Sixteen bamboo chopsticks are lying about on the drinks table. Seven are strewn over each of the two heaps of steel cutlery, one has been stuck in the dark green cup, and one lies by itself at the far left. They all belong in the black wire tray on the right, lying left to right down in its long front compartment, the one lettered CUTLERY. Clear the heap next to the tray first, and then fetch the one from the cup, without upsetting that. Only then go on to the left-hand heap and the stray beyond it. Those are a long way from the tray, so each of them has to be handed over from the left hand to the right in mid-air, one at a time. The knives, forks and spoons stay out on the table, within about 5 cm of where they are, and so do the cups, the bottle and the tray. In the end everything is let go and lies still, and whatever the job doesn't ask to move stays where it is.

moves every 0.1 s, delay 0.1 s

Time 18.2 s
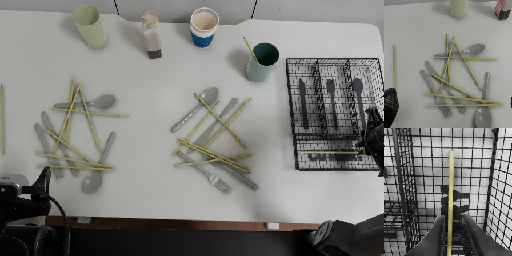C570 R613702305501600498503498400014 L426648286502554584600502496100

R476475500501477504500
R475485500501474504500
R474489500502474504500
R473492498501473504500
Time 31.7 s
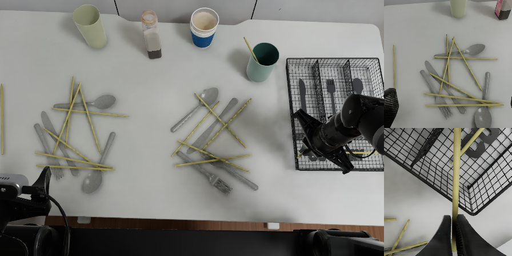C570 R573690302490599497560503420004 L426648286502554584600502497100

R517508500500526495498
R517509500500526496498
R517509500499526496498
R516511500499526496498
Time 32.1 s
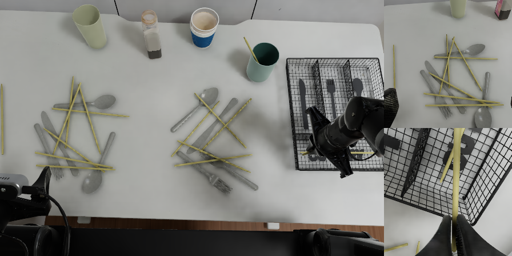C570 R578691302495600499535500406004 L426648286502554584600502497100

R516513499499526495498
R514526498498522496498
R511534497498517497498
R508535497498512498498
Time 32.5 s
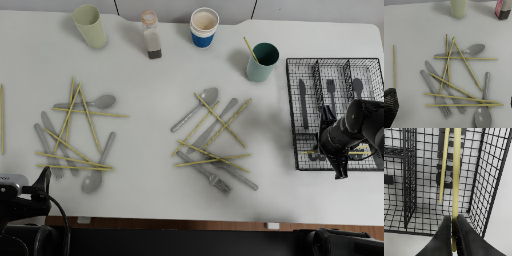C570 R582695303500600499509499400004 L426648286502554584600502497100

R505531498499507499498
R504526498499504500498
R503523497
R502520496
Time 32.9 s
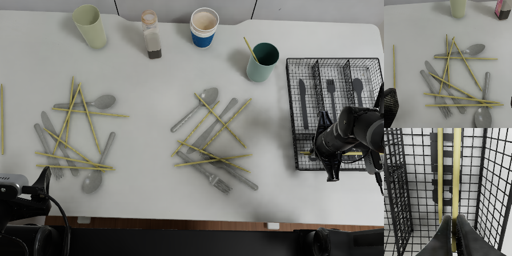C570 R583703303501600499502499400004 L426648286502554584600502497100

R502518495
R502516495
R502515495
R502515495
